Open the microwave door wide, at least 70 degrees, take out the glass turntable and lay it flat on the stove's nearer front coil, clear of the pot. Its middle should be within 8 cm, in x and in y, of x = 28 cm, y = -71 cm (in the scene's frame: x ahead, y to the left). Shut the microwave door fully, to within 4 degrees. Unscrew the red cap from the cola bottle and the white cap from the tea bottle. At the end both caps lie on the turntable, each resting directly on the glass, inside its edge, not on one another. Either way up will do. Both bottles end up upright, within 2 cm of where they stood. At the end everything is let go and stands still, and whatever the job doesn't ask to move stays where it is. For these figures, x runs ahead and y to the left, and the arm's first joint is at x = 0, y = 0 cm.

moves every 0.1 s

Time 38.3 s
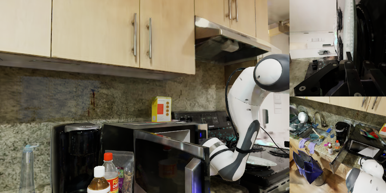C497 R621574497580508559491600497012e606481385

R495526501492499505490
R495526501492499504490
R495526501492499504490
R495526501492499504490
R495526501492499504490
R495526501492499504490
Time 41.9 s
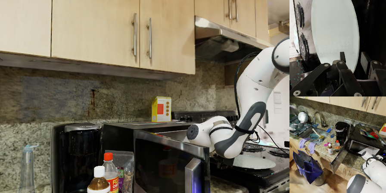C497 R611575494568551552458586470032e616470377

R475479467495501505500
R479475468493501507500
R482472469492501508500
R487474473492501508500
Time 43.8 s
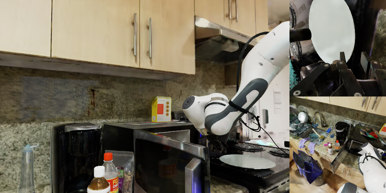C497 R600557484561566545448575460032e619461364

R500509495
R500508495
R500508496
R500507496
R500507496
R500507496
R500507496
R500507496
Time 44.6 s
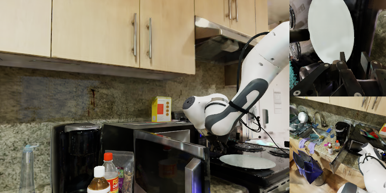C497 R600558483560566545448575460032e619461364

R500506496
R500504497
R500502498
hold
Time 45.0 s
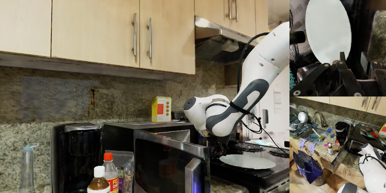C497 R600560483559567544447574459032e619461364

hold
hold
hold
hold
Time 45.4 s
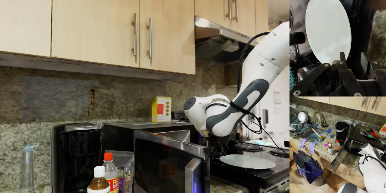C497 R600559482559567545446574460032e619461363

hold
R498496498500501501468
R496493495500501502468
R490483488500502505472
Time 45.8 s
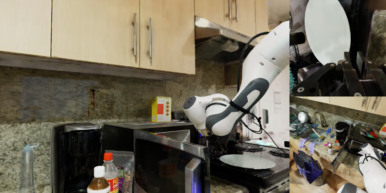C497 R599559482559568544445573461013e619460362

R486474482501503507482
R479461471501504510492
R474451463501505512500
R467444453501506513500
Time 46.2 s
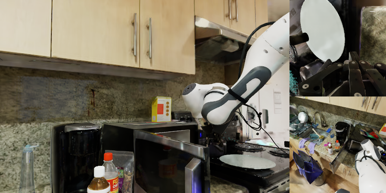C497 R591549475551574543433566465000e620457354

R463440445500507513500
R457445438499507513500
R452451435497507512500
R448460433496508512500
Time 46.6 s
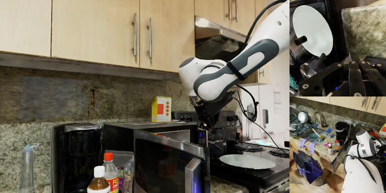C497 R576532457541582540421554471000e622453340

R445466434496509511500
R442469437496510511500
R440470439496510511500
R438472440495510511500
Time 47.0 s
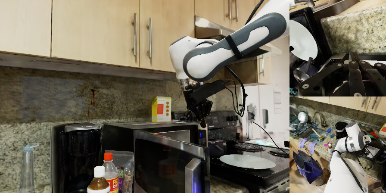C497 R561524439534587535413543476000e623453332

R437473440495510511500
R436477441495510509500
R436481442495509508500
R434487444494508506500
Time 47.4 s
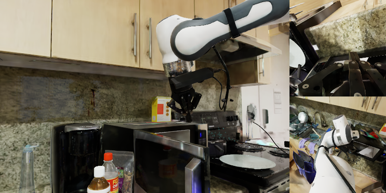C497 R539516418525592531406531484000e621453330

R432493446494507505500
R431498449494507504500
R431501451493507503500
R439508459493506502500
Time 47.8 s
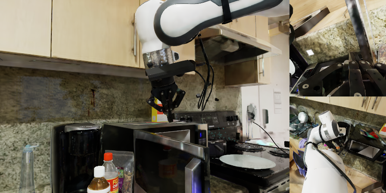C497 R520515400521594528404525488000e616454334

R447513466494505501500
R463527480495504499500
R475538490496503498500
R487545499498502498500
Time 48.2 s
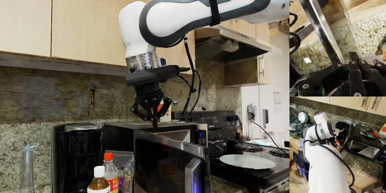C497 R510523391520596522403522491000e611456340

R493548505
R498540507
R501530507
R501516507
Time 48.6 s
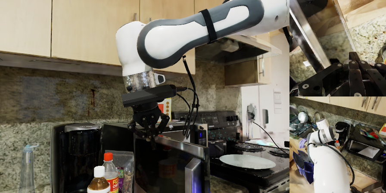C497 R509535391520596520403522491000e609457342

R501507508
R500503508
R500501508
R500501508
R500501508
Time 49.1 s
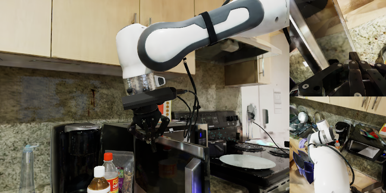C497 R509536391520596520403522491000e609457342

R500501508
R500501506
R499502503
R498502501
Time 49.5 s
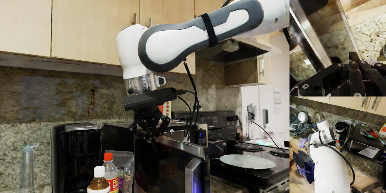C497 R509536393521595522403523491000e609457342

R498502500
R498502499
R498502499
R498502499
R497501499
R497501499
R498501500
R498501500
R498501500
R498501500
R500501501
R503501502
R511500506
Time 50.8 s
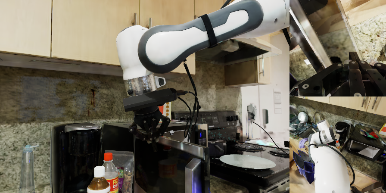C497 R510536393521595522403523491000e609457342

R518500510501499500500
R530499515502498501500
R540497518502497501500
R552496524503496502500
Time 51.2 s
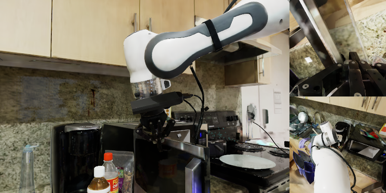C497 R514537398521595524403523492000e611456340

R559495527503495504500
R565495536504495504500
R566495541504494505500
R561495545504494506500
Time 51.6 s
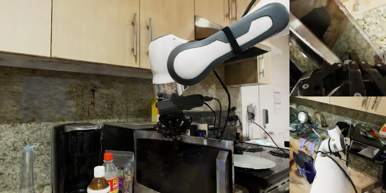C497 R528537409516594529403520489000e620453332

R555496547504494507500
R546497550503494507500
R539498553502494507500
R530499556501493508500
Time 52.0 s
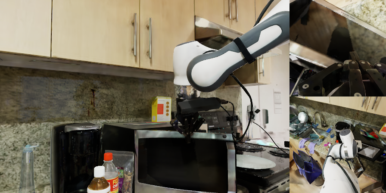C497 R542536426508594534402514485000e626452327

R523499560501493508500
R513499562500493508500
R505500565500493508500
R494500566499493509500
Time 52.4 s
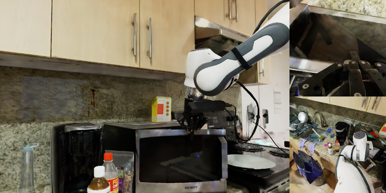C497 R549536444499593537402507480000e626452332

R486500568498493509500
R481499564498493508500
R478499560498494508500
R477498551498495507500
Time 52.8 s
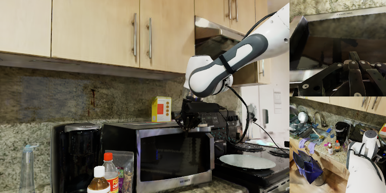C497 R546537463489593536403499474000e622454345

R478497543497495506500
R482497532498496505500
R485496524498496504500
R490496515498497503500
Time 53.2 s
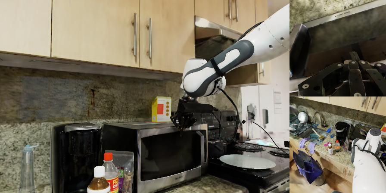C497 R542537472485592535404495472000e619457352

R493496509498498502500
R495496506
R496496504
R497496503
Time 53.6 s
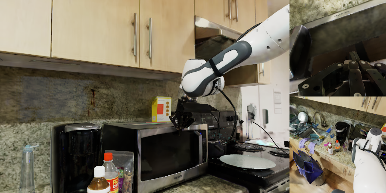C497 R541537473484592535404495472000e618457353

R497497503
R497497502
R497497502
R497497502
R497497502
R497497502
R498497502
R499498502
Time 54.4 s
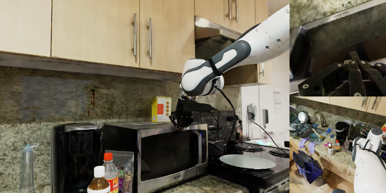C497 R541537473483592534404494471000e618457354

R499498501
R499498502
R499498502
R499498502
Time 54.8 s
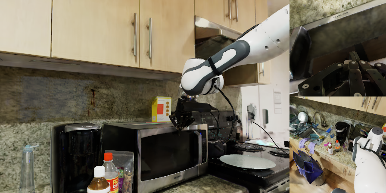C497 R541537473483593533405493471000e618458354

R499498502
R499498502
R499498502
R499498502
R499498502
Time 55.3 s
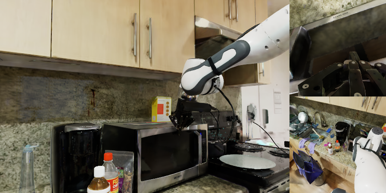C497 R541537473483593533405493471000e618458354

R497497498
R495496494500501500500
R490494482498504499500
R485491471496507499500
R477488454493511498500
R473486442491513496500
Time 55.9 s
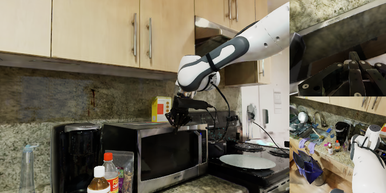C497 R536535468484594530404492474000e617457354

R464487434490515495540
R457488433490516493540
R446492439490516493540
R436496446491515494540
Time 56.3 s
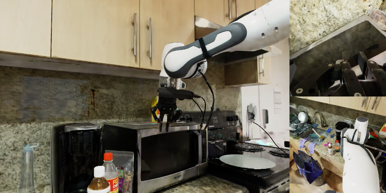C497 R518529446490598519401492489027e613458352

R427500454491515494540
R422504459491515494540
R420505462491515494538
R418504463491514494528
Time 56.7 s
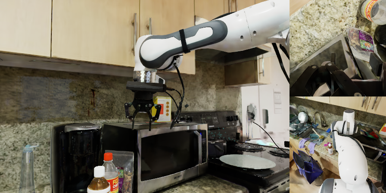C497 R495527430494599509400494501065e600466359

R423503467493513494519
R432502474494512495509
R447497486498510498500
R454484498501510502500
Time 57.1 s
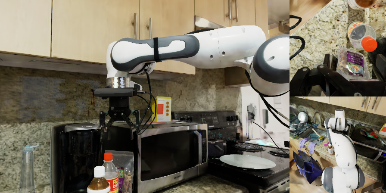C497 R478535418503600499400503508079e582483365

R467472504503509504500
R470474498504509506500
R475476499505508506500
R485485496505506503500e479527492
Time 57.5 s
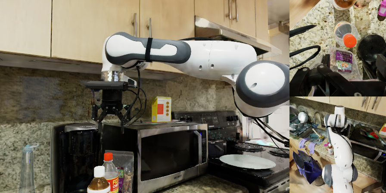C497 R471528419496600499401497513079e573495367

R493496494504504499500
R495502493503503498500
R496505493503503497500
R497504492503503497500
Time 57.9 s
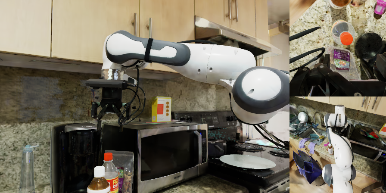C497 R470528420495600499401495514079e571499367

R498503490503502497500
R498502489503502496500
R498502489503502496500
R498502490503502496500
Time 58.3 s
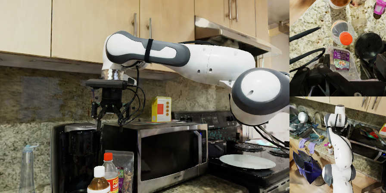C497 R470528420494600499401495514079e570500367

R498502490503502496500
R499502490503502496500
R499502490503502496500
R499503490503502496500
R498505489503502496500
R498508488503502495500
R498514487503503495500
R498520485503503494500
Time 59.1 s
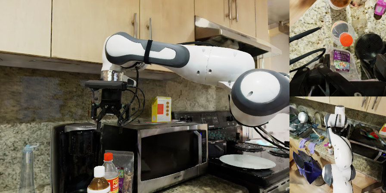C497 R469529420495600498401495515079e570500367

R498524484504503493500e512473494
R498526484504503493500e513471493
R499521485504503494500
R504514487504503494500
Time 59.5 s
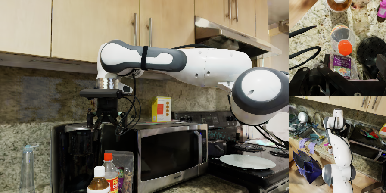C497 R467536418498600498401498516079e571499367

R506506490504502495500
R506502492504502496500
R506500493504502496500
R505501493504502497500
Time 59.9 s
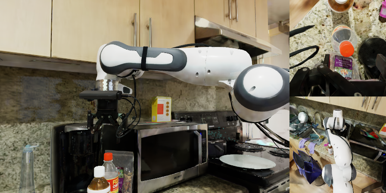C497 R468537417499600498401499516079e571498367

R504501492504502497500
R504502492504502497500
R504501491504502496500
R503501491504502496500
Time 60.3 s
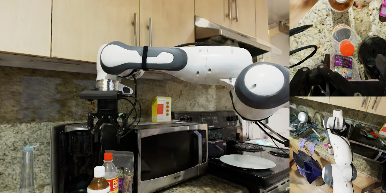C497 R468537418499600499401499516079e572496367

R503502491503502497500
R503502491503502497500
R503502491503502497500
R503501491503502497500
R503501491504502497500
R504503491503502496500
